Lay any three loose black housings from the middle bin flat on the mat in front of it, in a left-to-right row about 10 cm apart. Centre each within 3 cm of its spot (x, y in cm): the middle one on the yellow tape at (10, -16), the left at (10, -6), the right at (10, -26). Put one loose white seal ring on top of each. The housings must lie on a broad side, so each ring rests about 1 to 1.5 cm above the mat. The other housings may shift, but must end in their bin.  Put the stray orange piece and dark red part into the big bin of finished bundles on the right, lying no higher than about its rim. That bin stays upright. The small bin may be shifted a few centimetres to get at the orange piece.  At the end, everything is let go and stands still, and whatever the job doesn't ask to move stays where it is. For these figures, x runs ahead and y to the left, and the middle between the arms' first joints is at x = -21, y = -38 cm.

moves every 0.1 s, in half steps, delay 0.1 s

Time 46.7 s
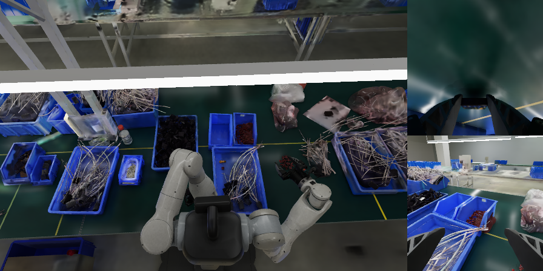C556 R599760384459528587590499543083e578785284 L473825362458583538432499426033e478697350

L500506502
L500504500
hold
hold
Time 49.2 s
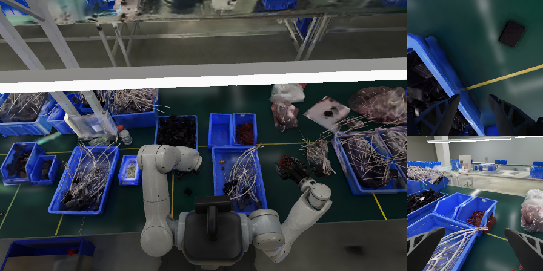C556 R599760384459528587590499543083e578785284 L460802388472595512465502406040e452676343

L466496567497478485500
L464498567495478485500
L466502567495476485500e459546523
L464504569494476487500e461552524
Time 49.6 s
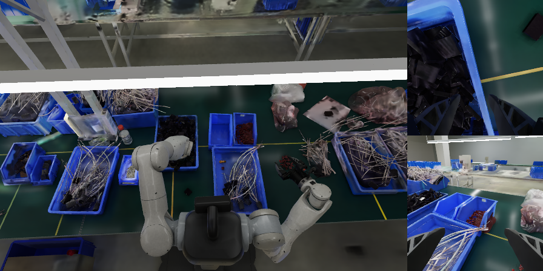C556 R599760384459528587590499543083e578785284 L453802400481598504480500402040e445681346

L468506567495478485500
L468506567497478485500
L467504559496480487500
L476502544497486491500
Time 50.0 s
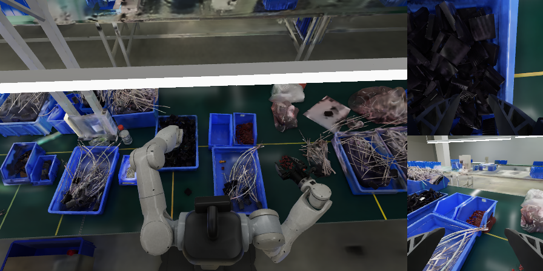C556 R599760384459528587590499543083e578785284 L447803412491600497495497400040e440692351

L482510533499490494500
L485516526497492493500
L486516520497492495500
L489510518501494496500
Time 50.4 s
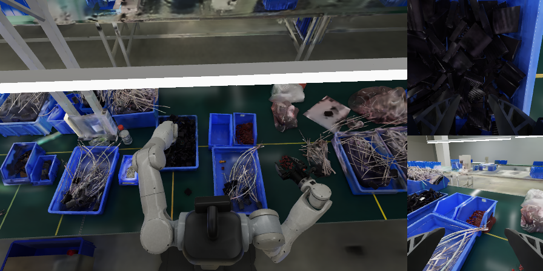C556 R599760384459528587590499543083e578785284 L444806418496600494502494400040e439701354

L493508515501496496500
L494508511498496498500
L492508509498496498500
L496506510
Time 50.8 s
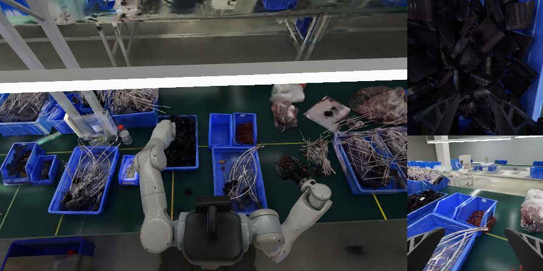C556 R599760384459528587590499543083e578785284 L442808421498600494505494400040e439706355

L497506508500496498500
L497506508
L497504506
L499502504
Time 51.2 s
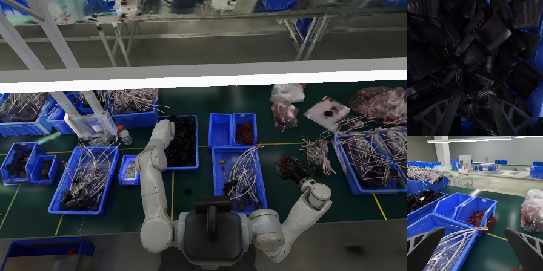C556 R599760384459528587590499543083e578785284 L441809422500600494507494400040e439708355

hold
hold
hold
hold
L502504500498500498479
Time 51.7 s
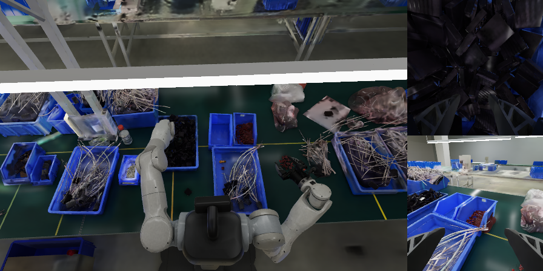C556 R599760384459528587590499543083e578785284 L441809423500600494507494400040e440709355

L502508500498500498479
L500510500500500500488
L500510500
L500508498
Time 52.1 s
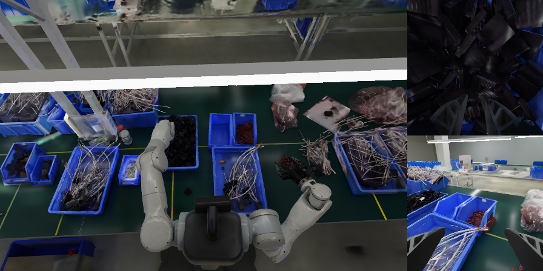C556 R599760384459528587590499543083e578785284 L442810423500600493507493400020e440711356

L500510498
L500510500
L500512498
L500510500
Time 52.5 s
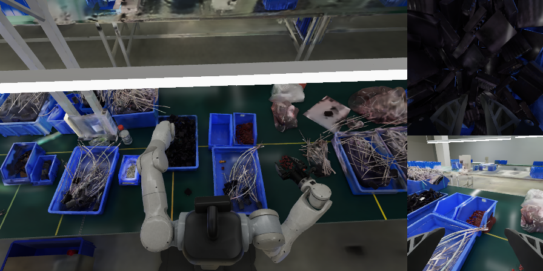C556 R599760384459528587590499543083e578785284 L442813422500600493507493400019e440712356

L500510502
L498512500
L500506500
Le510500502
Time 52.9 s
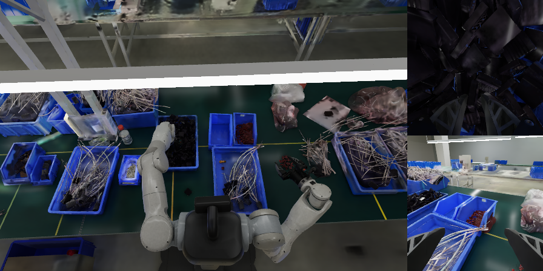C556 R599760384459528587590499543083e578785284 L442814422500600493507493400019e440713356

Le510500502
L496500501
L496498501
L496498501
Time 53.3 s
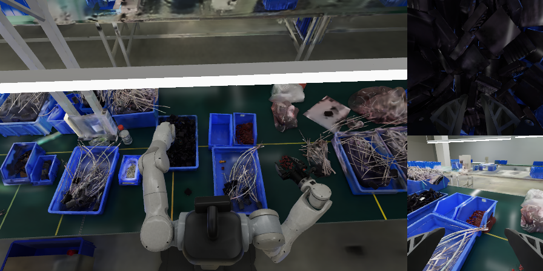C556 R599760384459528587590499543083e578785284 L442815422500600493507493400019e441713356

hold
hold
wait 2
L500500500500500500481
L500500500500500500481
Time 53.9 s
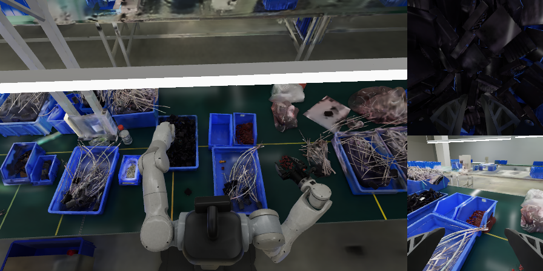C556 R599760384459528587590499543083e578785284 L442814423500600493507493400015e441713356

L500502498498500500491
L500502498498500500492
L500502500500500500492
L501498494
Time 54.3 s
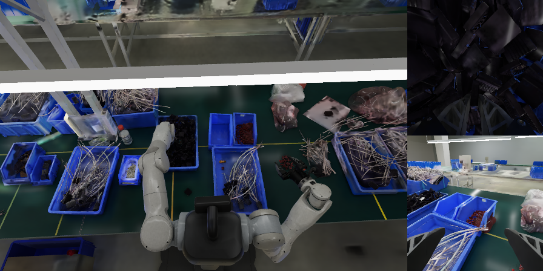C556 R599760384459528587590499543083e578785284 L442814423501600493507493400009e441713356

L502494488
L504476487
L507460493
L505426497
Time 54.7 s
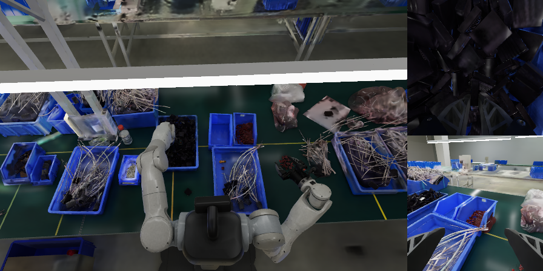C556 R599760384459528587590499543083e578785284 L442812421500600493507493400009e440708355

L503402496
L500434500
L500480500
L499504494
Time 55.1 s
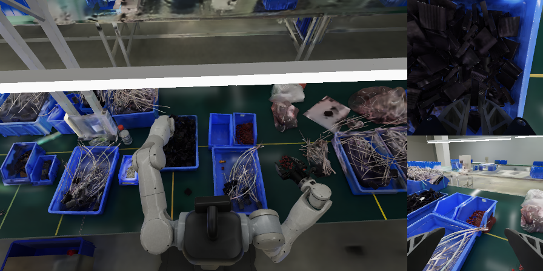C556 R599760384459528587590499543083e578785284 L443798421500600494507494400009e440699353

hold
hold
hold
hold
